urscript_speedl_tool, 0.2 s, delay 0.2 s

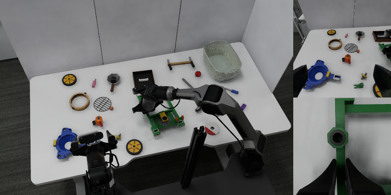R -3 1191 779, -12 96 24, 92 2 38, 12. L -193 966 521, -23 45 86, 97 6 23, 100. Camera 1231, 0 81 58, 100 0 0

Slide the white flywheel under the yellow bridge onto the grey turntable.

speedl(in_tool([-0.005, 0.002, 0.017, 0.00, 0.00, 0.00]), a=5) # right
rq_move(255) # right
speedl(in_tool([0.000, 0.000, 0.000, 0.00, 0.00, 0.00]), a=5) # left
rq_move(0) # left
